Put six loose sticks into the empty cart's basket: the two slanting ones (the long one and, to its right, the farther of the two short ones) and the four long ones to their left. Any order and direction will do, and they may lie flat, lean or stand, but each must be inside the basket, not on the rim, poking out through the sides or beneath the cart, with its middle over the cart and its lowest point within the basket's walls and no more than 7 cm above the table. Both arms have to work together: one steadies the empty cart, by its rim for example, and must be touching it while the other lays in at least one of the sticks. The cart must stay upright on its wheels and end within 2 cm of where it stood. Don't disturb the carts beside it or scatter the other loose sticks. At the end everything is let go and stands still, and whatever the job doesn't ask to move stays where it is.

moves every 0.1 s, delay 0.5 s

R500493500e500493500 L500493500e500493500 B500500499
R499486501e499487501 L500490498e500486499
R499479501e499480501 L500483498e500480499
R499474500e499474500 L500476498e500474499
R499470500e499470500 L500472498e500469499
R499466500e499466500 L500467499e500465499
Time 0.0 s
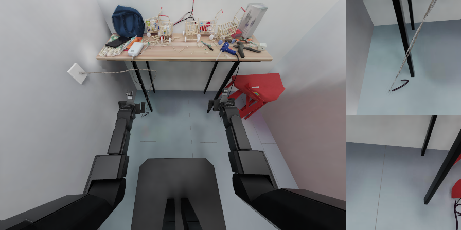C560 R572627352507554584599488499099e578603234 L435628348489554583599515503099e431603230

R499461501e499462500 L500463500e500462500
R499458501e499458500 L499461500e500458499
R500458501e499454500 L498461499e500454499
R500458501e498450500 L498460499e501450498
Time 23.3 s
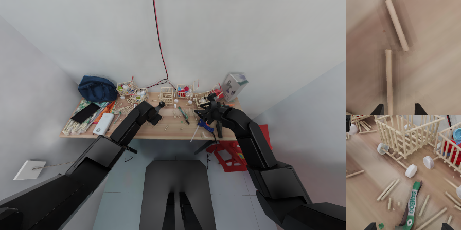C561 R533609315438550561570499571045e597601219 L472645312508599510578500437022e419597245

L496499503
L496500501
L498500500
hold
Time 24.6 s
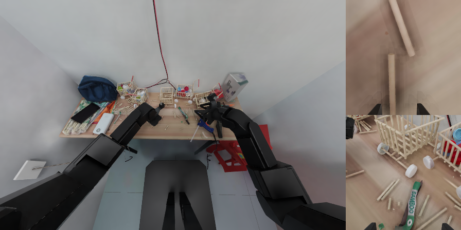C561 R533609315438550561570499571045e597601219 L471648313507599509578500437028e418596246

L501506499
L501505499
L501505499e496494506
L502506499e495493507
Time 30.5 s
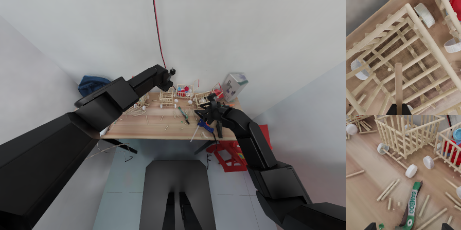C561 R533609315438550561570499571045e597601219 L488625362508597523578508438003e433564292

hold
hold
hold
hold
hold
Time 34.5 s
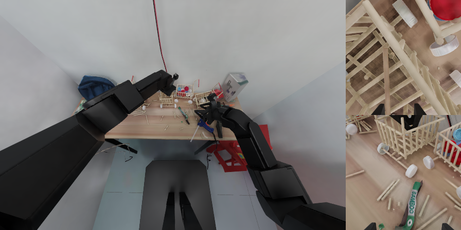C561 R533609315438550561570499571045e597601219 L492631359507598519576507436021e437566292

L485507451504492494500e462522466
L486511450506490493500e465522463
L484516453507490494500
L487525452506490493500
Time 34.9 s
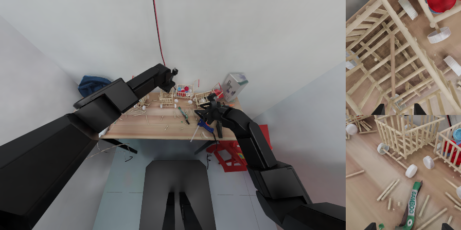C561 R533609315438550561570499571045e597601219 L491620356507597522578508438021e431566290

L486532459504490493500
L484534467504490494500
L483531486503491497500
L486532493501494499500
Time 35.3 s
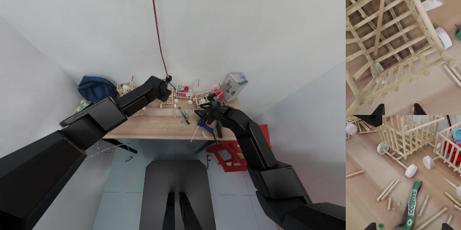C561 R533609315438550561570499571045e597601219 L486623340511594531588505452021e419575278

L487527502501496500500
L490524504499497501500
L495514502
L498505502
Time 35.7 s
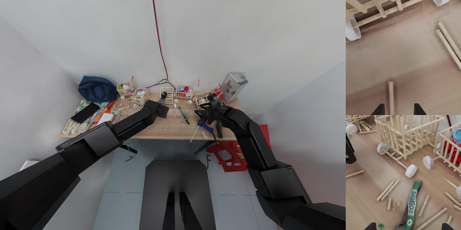C561 R533609315438550561570499571045e597601219 L484636325515591539593500463021e415585263

L499500502
L498500502
L498500502
L498499503
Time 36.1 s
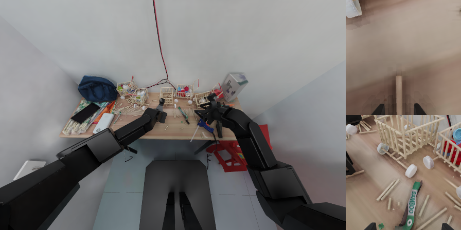C561 R533609315438550561570499571045e597601219 L481647323514590541594501466021e415589258

L499498502
L500498502
L500498501
L500498501
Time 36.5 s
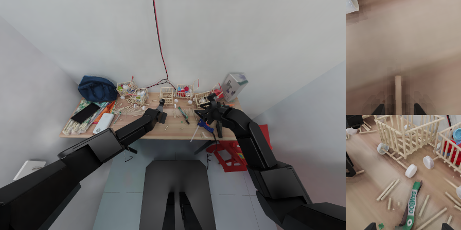C561 R533609315438550561570499571045e597601219 L481648323513591540594501467021e416589258

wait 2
L501501500
L502504500
L501506500
L500508499
L499508498
L500509497
L501509497
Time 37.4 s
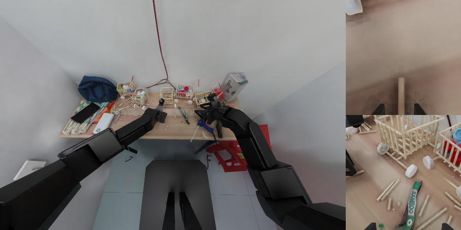C561 R533609315438550561570499571045e597601219 L481649324514590541595500467021e416589258

L500510496
L500508496
L499506495
L500500500500500500500
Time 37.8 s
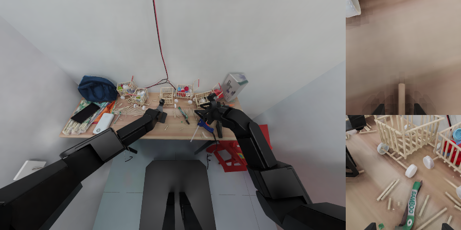C561 R533609315438550561570499571045e597601219 L481650325514590541595500468021e417590258

hold
hold
hold
L500501500500500500484
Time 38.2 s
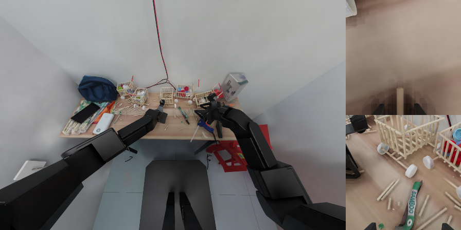C561 R533609315438550561570499571045e597601219 L481652325514590541595500467021e417590258

L500502499500500500484
L499502499500500500493
L498502499
L498502498
L497502498
L498497498
L498491498
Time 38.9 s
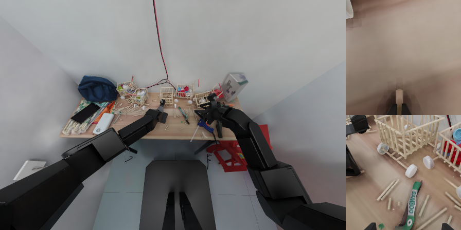C561 R533609315438550561570499571045e597601219 L482652325515590542594500467003e418590258

L498479500499501501500
L500468503499502501500
L499463508500503501500
L498461514502503502500
L498473512503503501500
L498486507503502501500
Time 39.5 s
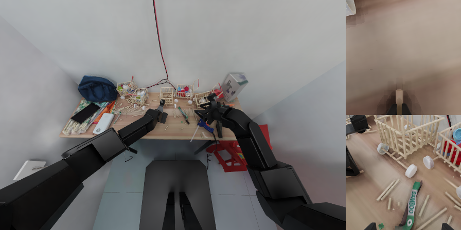C561 R533609315438550561570499571045e597601219 L482651324514591540595500468003e417590258

L494494503
L495494502
L495494503
L495494503
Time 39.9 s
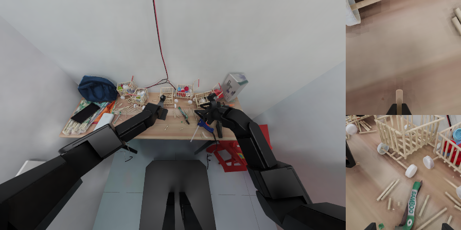C561 R533609315438550561570499571045e597601219 L482642325514592536594499466003e416587261

L496494503
L498495502
L500498500
hold
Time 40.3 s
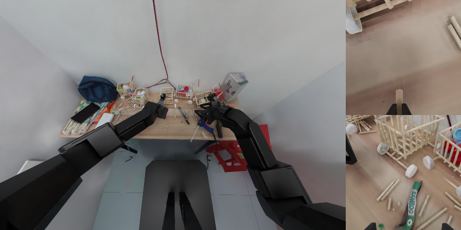C561 R533609315438550561570499571045e597601219 L483640326514592536594499466003e416587262

hold
hold
hold
hold
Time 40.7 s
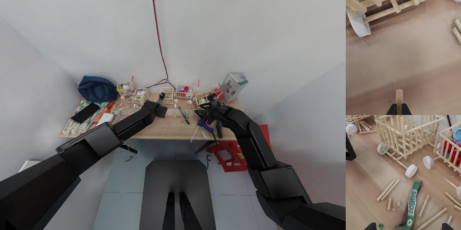C561 R533609315438550561570499571045e597601219 L481639326514592537594500465003e415586262

hold
R496505505500499499500 L501489504499501500500
R492511510 L502478508498502501500
R487520516499498499500 L505464519497504501500
R483525520498497500500 L507458526496505502500
R478532525497496500500 L510459536496505502500
R477537528497496499500 L515463541494505502500
R475542529497496499500 L519476546493504503500
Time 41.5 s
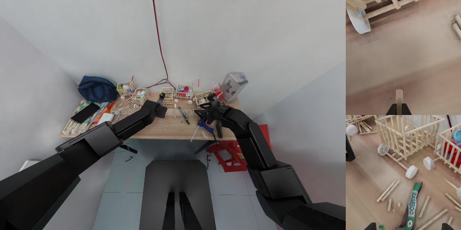C561 R532610316438550561570499572045e596601220 L481638326512593535593501465003e415585264

R474543529497496499500 L522483549494504502500
R473542527496497498500 L518499541494502502500e534471536
R473538526496497498500 L513508535495500502500e531475529
R473531521497498499500 L506518521496500503500
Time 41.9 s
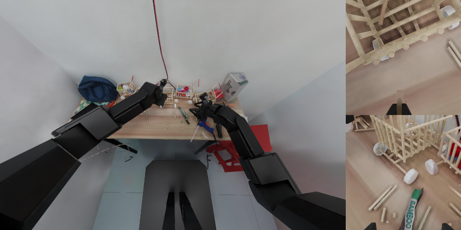C561 R526619325436550558567498574045e593602229 L482622337511595529590503457003e416575275

R477527518497499499500 L507523510496498500500
R481520512 L507525501497499499500
R485516509 L508524497
R491508504 L509517494497500499500
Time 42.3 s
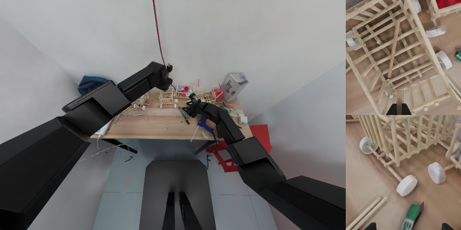C561 R517633336434551555563498577045e586602242 L488615355510597523587503451003e426565289

R495504501 L510513491497500499500
R496501500 L511508493
R496501500 L511506494
R496500500 L511506493
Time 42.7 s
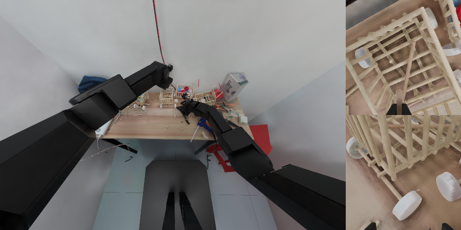C561 R510641343434553553562499578045e579601252 L487620361508597523588504452003e431562293

R496500500 L511506494
R496499500 L508505495
R498499501 L503502497
L500501499
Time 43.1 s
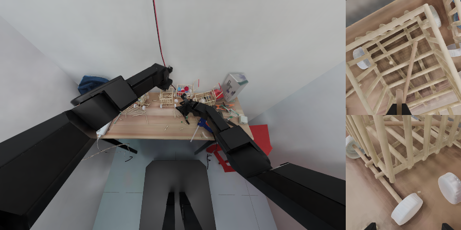C561 R509643344434553553562500578045e578600253 L487623361507597522588504452003e432563293

hold
hold
hold
hold
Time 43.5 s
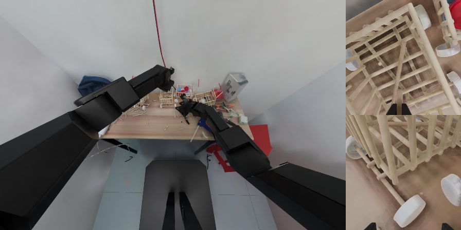C561 R508643343434553553562500578045e578600254 L490624360508597521587503452003e433564293

hold
R496503503 L501506499500499501500
R492507506 L502513498499497501500
R488509508 L502521497
R488509508 L501525498
R490510508 L498523499
R492511507 L497519499
R496508504 L498510500
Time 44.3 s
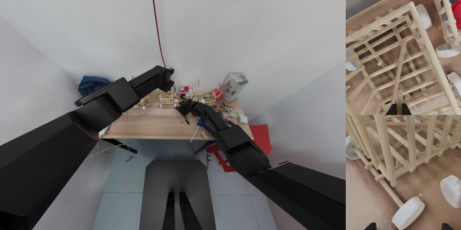C561 R507644344434553553562499578045e577600255 L490626360508598521588502453003e434564293

R498504501 L499503500
hold
hold
hold
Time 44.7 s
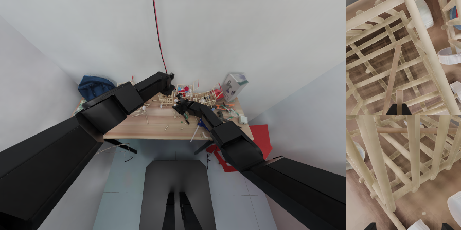C561 R502647348434553553562499579045e573599260 L491634359508598520589501454003e437567292

hold
L500498501
hold
L500498501
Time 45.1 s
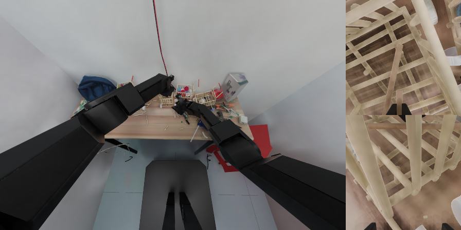C561 R502649349434553553562500578045e572598261 L490636359508598519589502455003e438567292

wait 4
R500500500500499500482 L500499500501500501518
R500501500500499500482 L500499500501500501518
R501501500500500500492 L502491500500500500511
L502482500
R501501498 L502475500
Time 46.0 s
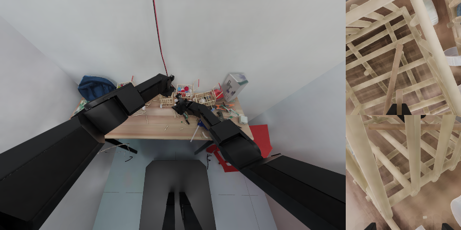C561 R502649349434553553562500578045e572598262 L490636359507598519589502454003e438567292

R500501498 L499469503
R500500498 L492465506502500499500
R500501498 L488465506502501499500
L482467498502503499500
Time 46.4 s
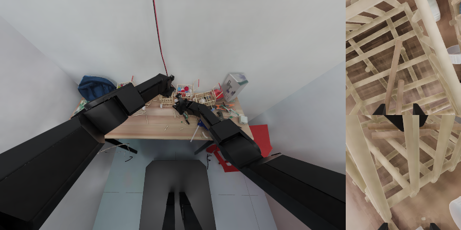C561 R502649349434553553562499579029e572598262 L490636358506598519589504454020e438567292

L478467492502505499500
L467472482502509498500
L459477476503511498500e442483483
L450487471503513499500e437481476
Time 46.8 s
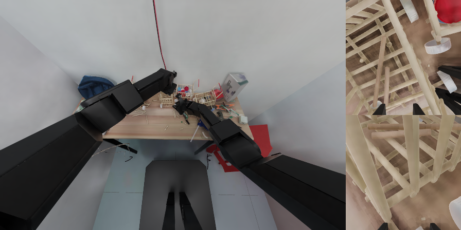C561 R502649349434553553562499579029e572598262 L493627357506598518587504452020e435565293

L446499466502516501500
L449506466501516499500
L448514465501516500500
L446523466500516501500
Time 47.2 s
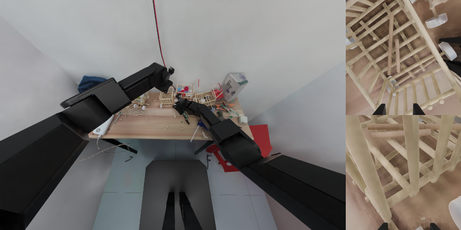C561 R502649349434553553562499579029e572598262 L486616351510598519581503442020e423562290

L446524470500515501500
L445528477500513502500
L446533480500512502500
L447540487499509503500
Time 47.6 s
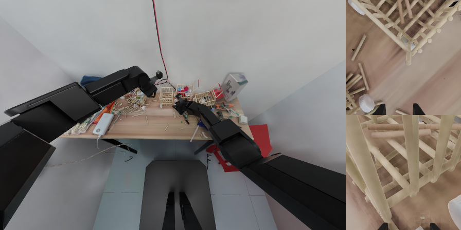C561 R502649349434553553562499579029e572598262 L468615340516596521565505424020e402556279

L450543490499508503500
L461542498499504503500
L470540503498501503500
L482534506
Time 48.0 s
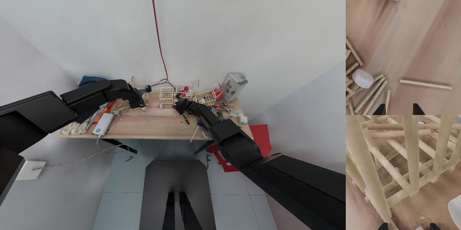C561 R502649349434553553562499579029e572598262 L453624329524595518542507409020e390552270

L494529505
L495517502e507511501
L493509498e502507497
L495502500
